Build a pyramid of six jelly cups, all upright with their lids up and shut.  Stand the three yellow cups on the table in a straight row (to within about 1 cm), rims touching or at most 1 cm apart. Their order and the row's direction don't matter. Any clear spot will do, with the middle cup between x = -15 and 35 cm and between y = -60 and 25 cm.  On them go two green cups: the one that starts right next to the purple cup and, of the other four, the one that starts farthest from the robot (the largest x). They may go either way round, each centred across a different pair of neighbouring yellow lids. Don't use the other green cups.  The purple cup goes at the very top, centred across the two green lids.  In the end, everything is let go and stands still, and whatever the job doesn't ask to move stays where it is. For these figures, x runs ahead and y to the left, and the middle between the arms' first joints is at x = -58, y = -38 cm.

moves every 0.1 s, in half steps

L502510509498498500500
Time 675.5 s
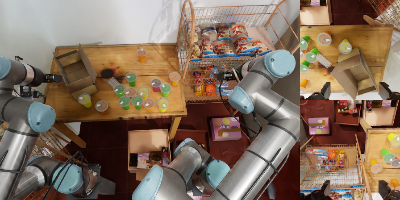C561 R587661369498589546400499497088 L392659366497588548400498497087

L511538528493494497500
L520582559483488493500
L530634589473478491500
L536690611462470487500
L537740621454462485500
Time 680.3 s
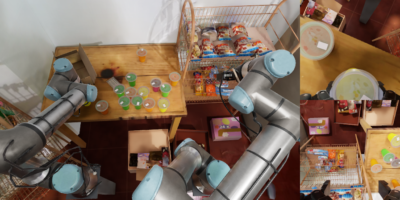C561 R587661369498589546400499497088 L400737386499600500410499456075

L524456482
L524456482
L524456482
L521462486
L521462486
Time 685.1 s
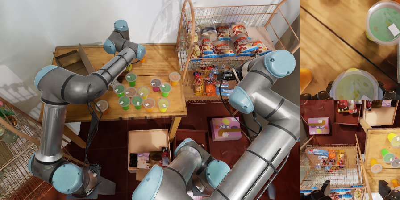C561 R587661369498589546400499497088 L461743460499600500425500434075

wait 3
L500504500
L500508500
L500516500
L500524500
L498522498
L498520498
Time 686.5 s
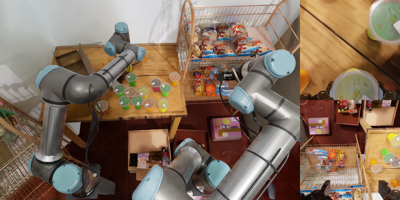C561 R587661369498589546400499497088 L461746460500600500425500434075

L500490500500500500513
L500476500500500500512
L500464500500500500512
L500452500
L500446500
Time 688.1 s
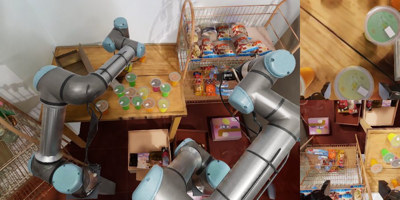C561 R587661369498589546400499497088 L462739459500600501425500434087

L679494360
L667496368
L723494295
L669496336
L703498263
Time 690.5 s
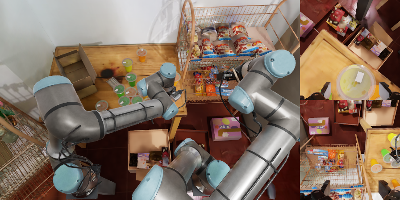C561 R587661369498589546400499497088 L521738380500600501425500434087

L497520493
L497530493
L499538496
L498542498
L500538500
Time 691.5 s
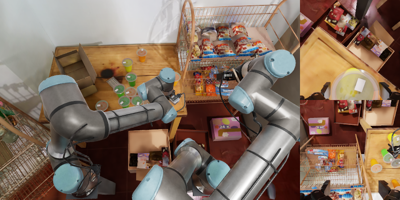C561 R587661369498589546400499497088 L521746379499600501425500434087

L500502500500500500460
L500500500500500500460
hold
L500486500500500500460
L500474500500500500460
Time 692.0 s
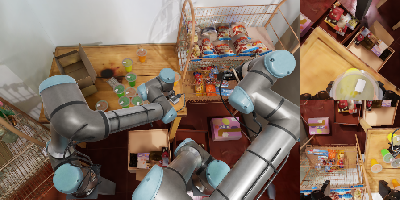C561 R587661369498589546400499497088 L521747379499600500425500434075

L500462500500500500460
L502450500500500500460
L502446500
L502444500
L502444502
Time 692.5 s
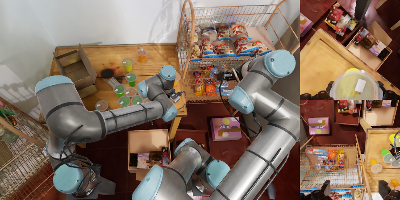C561 R587661369498589546400499497088 L521741379499600500425499434075

L502444502
L502452502
L502452502
L502452502
L502448502
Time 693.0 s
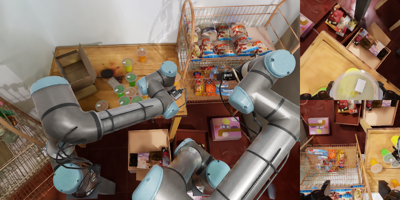C561 R587661369498589546400499497088 L521734379499600500425499434075

L502446502
L502444502
L502444500
L502444500
L500452500
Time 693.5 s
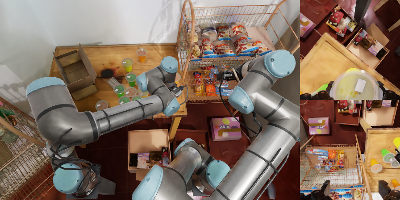C561 R587661369498589546400499497088 L521727379499600500425499434075

L500464500
L500474502
L502484502
L502488502
L502492502
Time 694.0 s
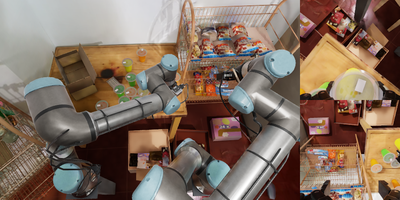C561 R587661369498589546400499497088 L521723379499600500425499434075

L502492500
L502494500
L500494500
L500494500
L500494502
L500494502
L500494502
L500494500
L502494500
L502494500
L502496500
L502496502
L500496500
L500496500
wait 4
L497496518
L482494564
L459490633500502500490
L420490709500504500490
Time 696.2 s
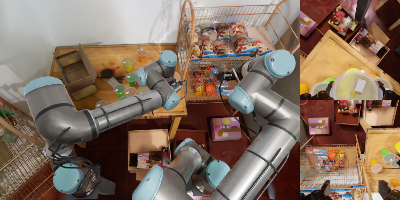C561 R587661369498589546400499497088 L519722386499600500424500435075

L372490781500506500490
L385492737500506500490
L338496769500508500490
L370500697
L319502731498506500490
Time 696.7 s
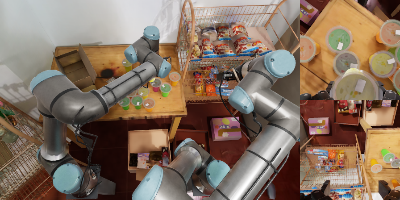C561 R587661369498589546400499497088 L500720423499600501422500437075

L354504672
L299508705498506500490
L342508652
L291512673
L338512627
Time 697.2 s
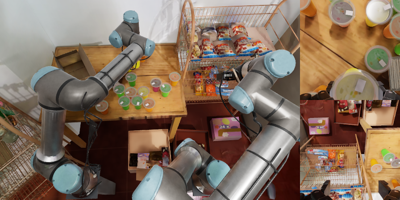C561 R587661369498589546400499497088 L474721450499600500421500439075

L304514636500504500490
L300516625
L320516605
L366514573
L417510543
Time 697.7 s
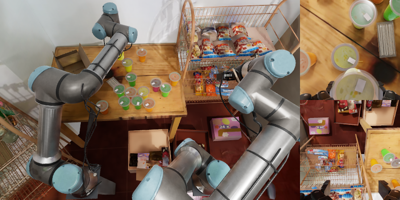C561 R587661369498589546400499497088 L448722467500600500420500440075

L455508524
L477506512
L491506506
L495504503
L498504502
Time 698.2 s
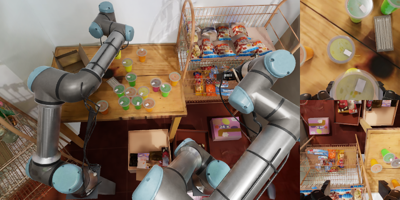C561 R587661369498589546400499497088 L444722469500600500420500440075

L498504502
L500504502
L500504502
L500504500
L500504500
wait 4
L500516500
L500528500
L500538500
L500544500
L500546500
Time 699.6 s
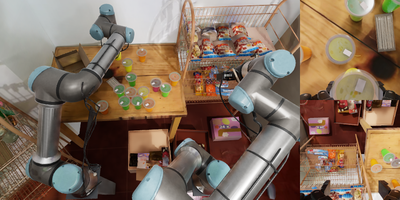C561 R587661369498589546400499497088 L444727469500600500420500440075

L500548500
L500548500
L500550498
L500542498
L500542498
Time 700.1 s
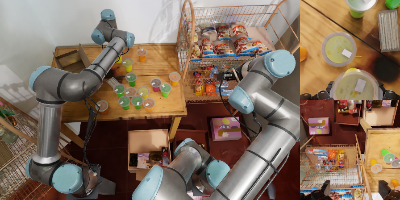C561 R587661369498589546400499497088 L444734469500600500420500440075

L500542500
L502544500
L502546500
L502546500
L500542500
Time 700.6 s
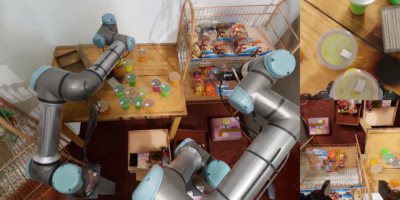C561 R587661369498589546400499497088 L444740469500600500420500440075

L500540498
L500538498
L500530498
L502522500
L502516500
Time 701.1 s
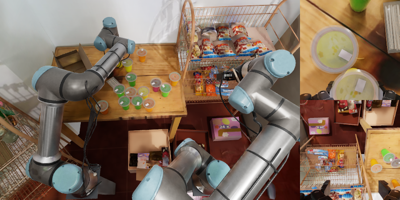C561 R587661369498589546400499497088 L444745469500600500420500440075

L502510500
L502508500
L500504500500502500514
L500502500500502500513
L500488500500502500513
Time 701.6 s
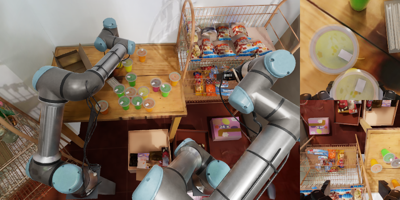C561 R587661369498589546400499497088 L444747469500600500419500441075

L502476500500502500513
L502464500500500500513
L502452500
L502446500
L502454500
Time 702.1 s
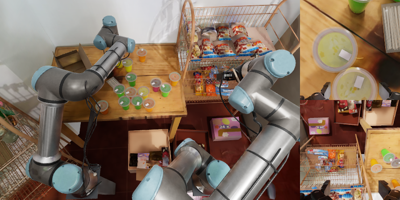C561 R587661369498589546400499497088 L444743469499600500419499441087

L502466500
L502476502
L502484502
L502488502
L502490500
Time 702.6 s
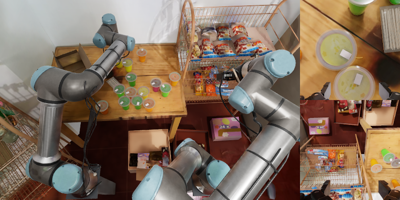C561 R587661369498589546400499497088 L444740469499600500419499441087

L502492500
L502492500
L502494500
L502494500
L502496500
L502496500
L502496500
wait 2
L512496492500506500500
L542494469500522500500
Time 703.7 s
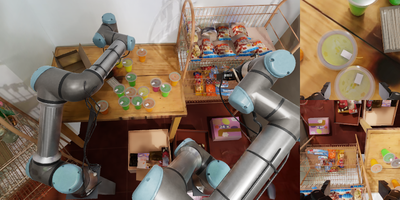C561 R587661369498589546400499497088 L444739469500600500419500441087

L586490431500544500500
L633490384500570500500
L671490336500594500500
L691490291500614500500
L650494327500594500500
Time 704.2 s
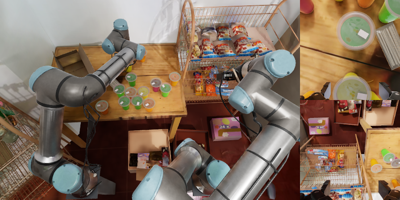C561 R587661369498589546400499497088 L465737451500600500403500475087

L645498301500602500500
L632504282500606500500
L600504325500584500500
L592508310500590500500
L576512313500588500500
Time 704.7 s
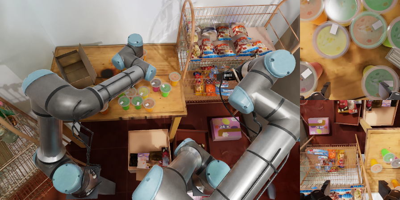C561 R587661369498589546400499497088 L484736422500600501403500525087

L564514321500584500500
L546514350500568500500
L527510397500546500500
L514508437500528500500
L506506467500514500500
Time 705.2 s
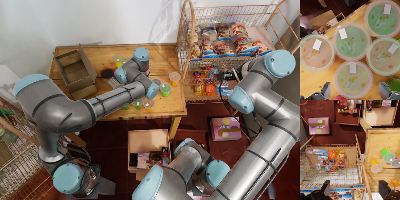C561 R587661369498589546400499497088 L491738402500600501416500554087

L503504484500508500500
L499504492
L499504496
L498504498
L498504498
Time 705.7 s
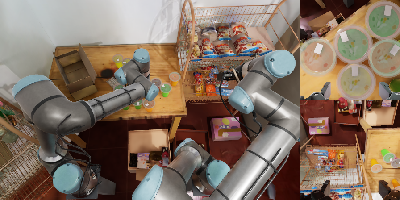C561 R587661369498589546400499497088 L491738401500600501417500556087

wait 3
L496506501500506500500
L493510505500512500500
L495520505500510500500
L495532505500508502500
L495542503
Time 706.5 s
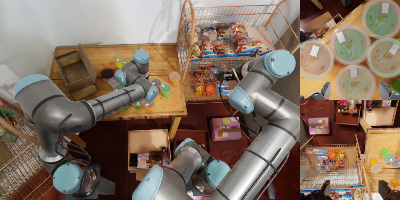C561 R587661369498589546400499497088 L490740401500600501420500559087

L497546504
L497538504
L498532502
L498526502
L498518502
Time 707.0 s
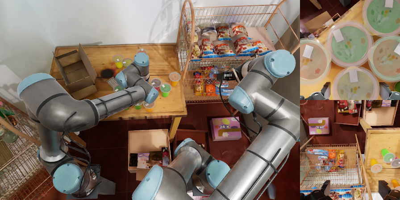C561 R587661369498589546400499497088 L490745401500600501420499560087

L498512502
L500508502500500500460
L500504502500500500460
L500502502500500500460
hold
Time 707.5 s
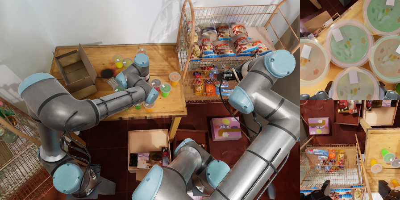C561 R587661369498589546400499497088 L490746401500600501420499560076

L500488500500500500460
L500476500500500500460
L500464500500500500460
L500452502500500500460
L502448502
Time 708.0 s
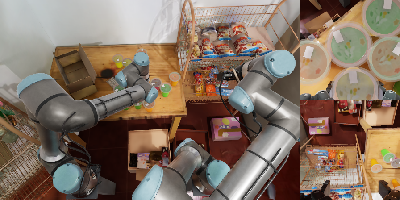C561 R587661369498589546400499497088 L490743401500600500420499560075

L502446502
L502446502
L502444502
L500452502
L500452502
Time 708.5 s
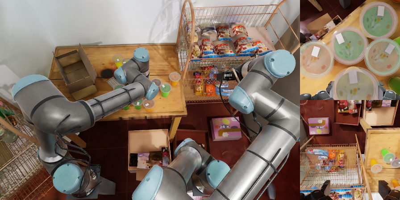C561 R587661369498589546400499497088 L490736401499600500420499560075

L500452502
L502450502
L502448502
L502446502
L502444500
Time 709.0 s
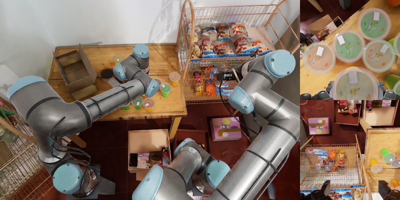C561 R587661369498589546400499497088 L490730401499600500420499560075

L502450500
L500462500
L502474500
L502482500
L502488502
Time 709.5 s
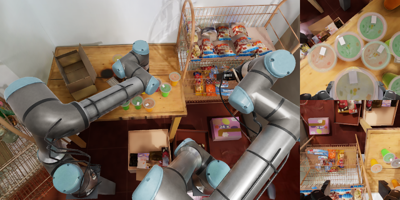C561 R587661369498589546400499497088 L490725401499600500420499560075

L502490502
L502492502
L502494500
L500494500
L500494500
L500496500
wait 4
L498496510500496500490
L493492537500486500490
L481486578500474500490
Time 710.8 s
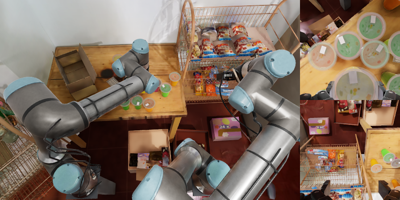C561 R587661369498589546400499497088 L490724403500600501419499559075

L464484628500458500490
L439482674500442500490
L411482715500426500490
L377484744500414500490
L395490694500430500490
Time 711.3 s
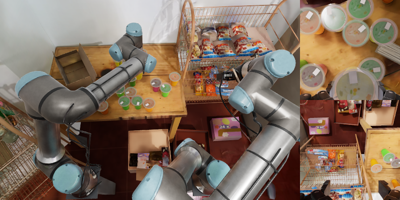C561 R587661369498589546400499497088 L480720429500600501405499531075

L367494701498426500490
L340500702498422500490
L367502658498438500490
L339508663500432500490
L320512658500430500490
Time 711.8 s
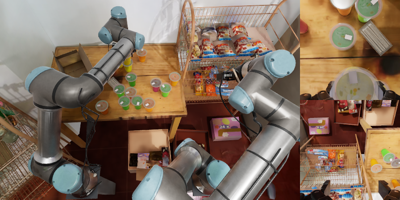C561 R587661369498589546400499497088 L459720457500600500400500495075

L300516656500426500490
L338516618500442500490
L341518601500446500490
L361518580500454500490
L387516560500464500490
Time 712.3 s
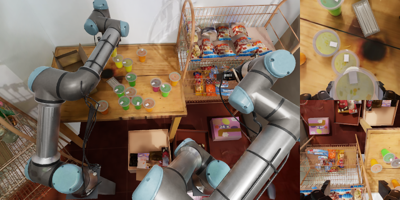C561 R587661369498589546400499497088 L434722475500600501407500464075

L421512542500474500490
L451510523498484500490
L473508513498492500490
L487506506
L493504503
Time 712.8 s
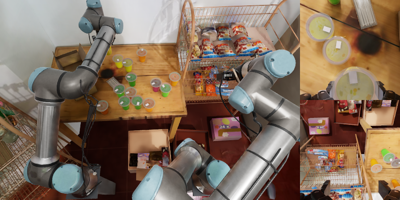C561 R587661369498589546400499497088 L426722479500600500410500456075

L498504502
L500504500
L500504500
L500504500
L500504500
L500504500
L500504500
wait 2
